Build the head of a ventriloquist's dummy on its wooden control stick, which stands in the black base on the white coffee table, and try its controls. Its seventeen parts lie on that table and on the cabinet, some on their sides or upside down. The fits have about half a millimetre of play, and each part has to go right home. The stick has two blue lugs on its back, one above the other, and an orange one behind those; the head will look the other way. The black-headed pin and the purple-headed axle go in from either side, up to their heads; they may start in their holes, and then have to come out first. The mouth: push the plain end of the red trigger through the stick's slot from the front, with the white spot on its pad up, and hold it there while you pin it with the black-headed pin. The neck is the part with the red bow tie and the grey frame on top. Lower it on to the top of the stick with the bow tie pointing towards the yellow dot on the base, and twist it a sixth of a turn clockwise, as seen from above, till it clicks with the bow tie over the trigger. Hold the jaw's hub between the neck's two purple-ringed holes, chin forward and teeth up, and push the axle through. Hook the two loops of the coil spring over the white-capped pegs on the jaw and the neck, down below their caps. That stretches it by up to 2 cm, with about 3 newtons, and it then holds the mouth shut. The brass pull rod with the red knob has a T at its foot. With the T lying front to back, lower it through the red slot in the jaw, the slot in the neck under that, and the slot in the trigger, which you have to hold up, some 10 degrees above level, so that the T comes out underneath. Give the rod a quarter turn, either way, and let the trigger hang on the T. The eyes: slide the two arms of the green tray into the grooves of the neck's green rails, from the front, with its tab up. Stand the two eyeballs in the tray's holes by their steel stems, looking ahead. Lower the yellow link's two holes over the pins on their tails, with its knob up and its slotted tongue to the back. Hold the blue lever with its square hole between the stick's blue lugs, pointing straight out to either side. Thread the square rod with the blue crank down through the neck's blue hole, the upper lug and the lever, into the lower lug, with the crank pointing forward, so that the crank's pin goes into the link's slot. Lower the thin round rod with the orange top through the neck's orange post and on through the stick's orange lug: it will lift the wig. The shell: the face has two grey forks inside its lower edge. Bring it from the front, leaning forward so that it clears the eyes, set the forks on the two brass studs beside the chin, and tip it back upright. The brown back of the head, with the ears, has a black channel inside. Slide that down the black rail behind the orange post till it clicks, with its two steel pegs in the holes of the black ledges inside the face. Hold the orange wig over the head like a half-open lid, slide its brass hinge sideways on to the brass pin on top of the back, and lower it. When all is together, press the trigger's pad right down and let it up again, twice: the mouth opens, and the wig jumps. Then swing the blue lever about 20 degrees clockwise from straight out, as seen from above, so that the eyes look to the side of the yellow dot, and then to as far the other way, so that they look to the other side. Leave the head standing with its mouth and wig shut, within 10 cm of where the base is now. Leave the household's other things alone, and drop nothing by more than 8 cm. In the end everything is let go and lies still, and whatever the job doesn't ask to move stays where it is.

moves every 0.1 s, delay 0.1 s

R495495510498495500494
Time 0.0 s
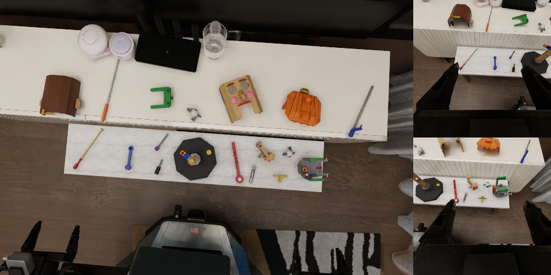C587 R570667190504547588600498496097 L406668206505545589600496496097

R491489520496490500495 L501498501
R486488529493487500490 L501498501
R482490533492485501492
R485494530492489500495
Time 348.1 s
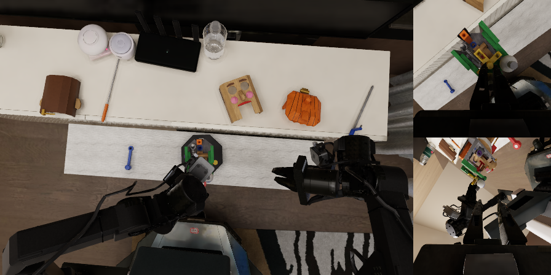C587 R541656237419558505532552421021 L495669239533585541575502434009

L499502500
L499502500
L499502500
L499502500
L499502500
L499502500
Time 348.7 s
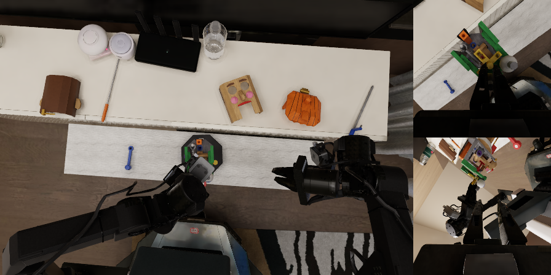C587 R541656237419558505532552421021 L495669239534585541575502434009

hold
L500500500
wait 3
L501497500
L502494500500500499492
L502495500
L503496502
L502496506
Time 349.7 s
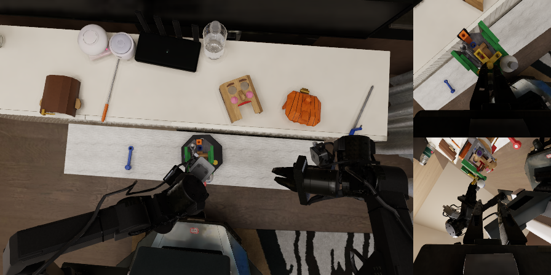C587 R541656237419558505532552421021 L495669239533585541575503434009

L502496505
L501496503
L501496502
L501497501
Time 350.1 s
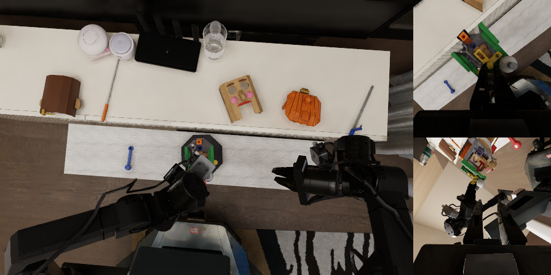C587 R541656237419558505532552421021 L496669240534586540574502433009

L501496501
L501497501
L501497501
L501497501
L501497501
L501498501
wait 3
R506507506503499497500 L500499500500500500514
R513514512505499494500 L500499500500500500508
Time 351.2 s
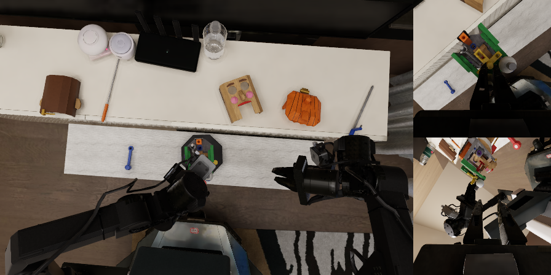C587 R541657237419558506532553421021 L496669240534585540575502433010

R520523517506499490500 L499496498500500500505
R523527519507498488500 L498493494
R520524517506499490500 L498492494
R521524517505499491500 L497489494
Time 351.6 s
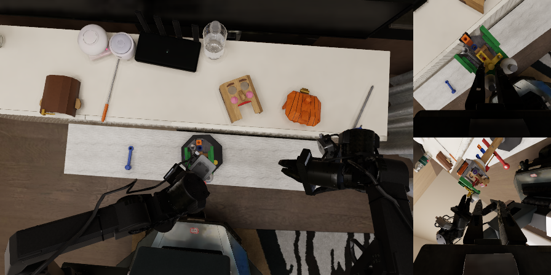C587 R548664242426567509541555427021 L496667240533585541575503433017

R524525517506498489500 L495489493
R526526518506498489500 L495488492
R526526517505498489500 L497492495
R528526517505498488500 L499497497
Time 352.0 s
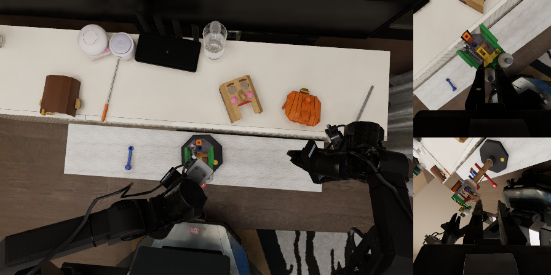C587 R556673248436576512551554433021 L494663238534585541575502433017

R528525516505498488500 L499501498
R529524515505497488500 L499501497
R530524515504497488500 L499501497
R531524515504498488500 L499501498
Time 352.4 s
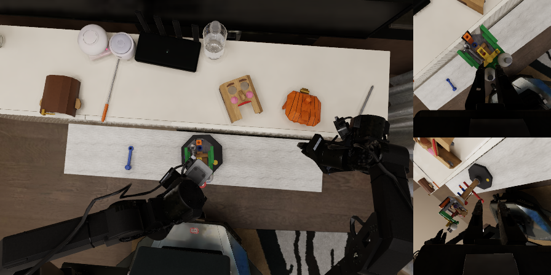C587 R568682254450585516564548440021 L494662238534585541575502434017

R532524513504498488505
R533524512503498488505
R533522511503498488500
R534522511503497487500
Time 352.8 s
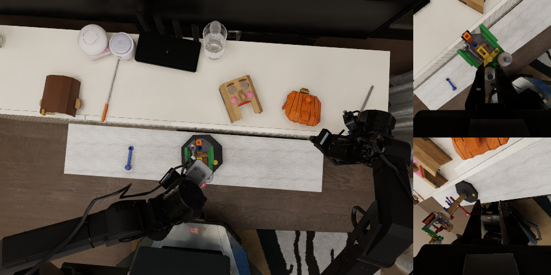C587 R580691259464591519573540445025 L494662238534585541575502434017

R536521510502497487500
R536520509502498488500
R537520508502498487500
R537519506501498487500
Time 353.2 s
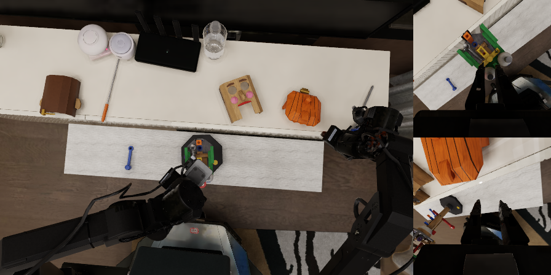C587 R594698262480596521582528450025 L494662238534585541575502433017

R537517506501498487500
R538516505501498487500
R535514503501498489500
R530512502500498490500
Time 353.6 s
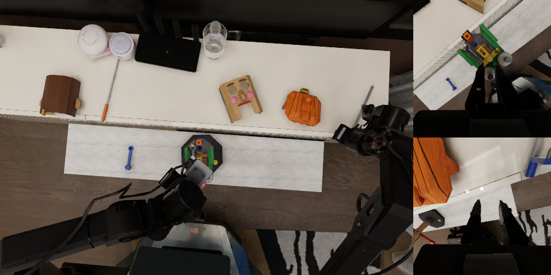C587 R605703264493597522587516454025 L494662238534585541575502433017

R525509502500499492500
R515506502500499495500
R513503500500499496500
R513501499500499495500
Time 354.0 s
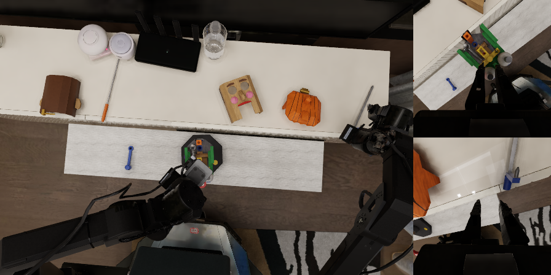C587 R614706264502598521590508456025 L494662238534585541575502434017

R514500500500500495500
R512500500500500496500
R510500499499500497500
R510500499499500497500
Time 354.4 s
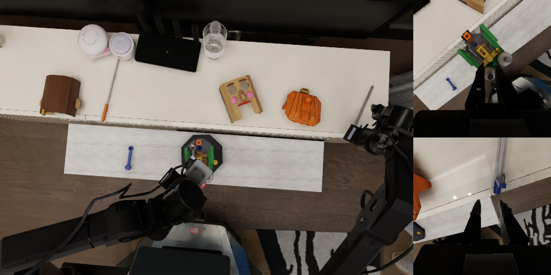C587 R618705264507597522590503457025 L494662238534585541575502434017

R510500500500499496500
R509501499500499496500
R505501499
R503501499
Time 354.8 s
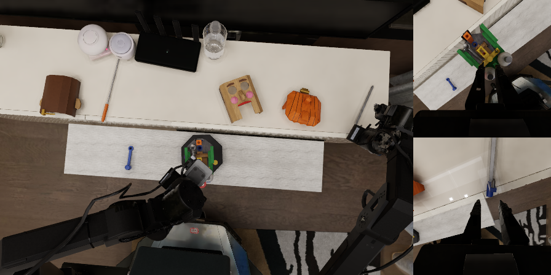C587 R620705264510597522591500458025 L494662238534585541575502434017

hold
hold
R501509500
R500516500499500500500
R499518499
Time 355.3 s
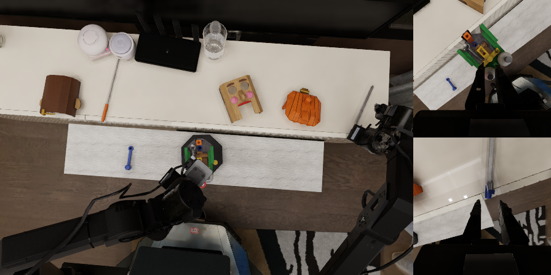C587 R621706265511597522591499458025 L494662238534585541575502434017

R500518500
R500515502
R500512503
R500508502
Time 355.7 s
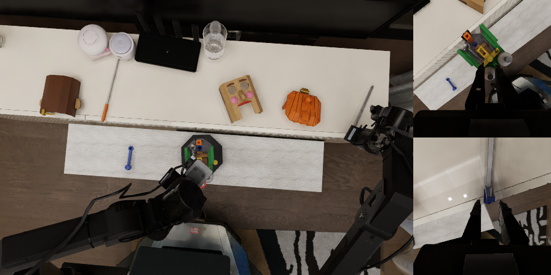C587 R622712264511597520590499457025 L494662238534585541575502434017

R500506503
R500507503
R500508503
R500509502
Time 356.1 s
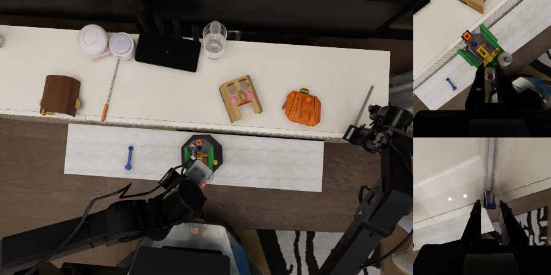C587 R622714265511597520590499457025 L494662238534585541575502434017

R500507502
R499504502501500500475
R499501502501500500475
R499500501500500500487
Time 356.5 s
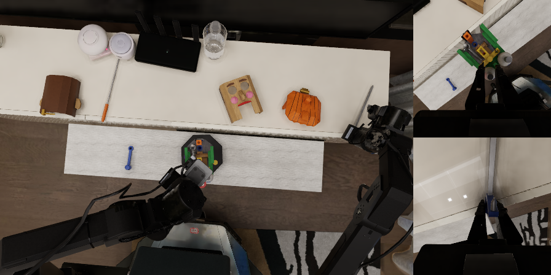C587 R623716266511597521590499457012 L494662238534585541575502434017

R498500500500500500489
R498500500500500500489
R499500500500500500489
hold
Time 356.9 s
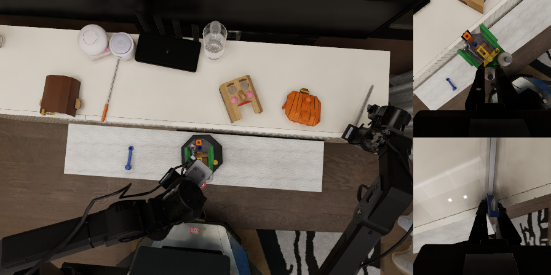C587 R622716266511597521590499457011 L494662238534585541575502434017

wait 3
L493502506498503497500
L486504512496506494500
L476504521496509491500
L472503523497511488500
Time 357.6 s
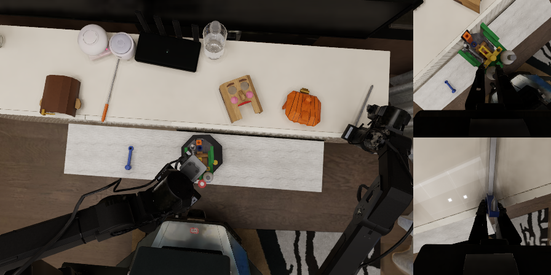C587 R622716266511597521590499457011 L492663240542584534569495428017

L469501521499511488500
L468499518501511488500
L470496513504511488500
L469496512506511488500
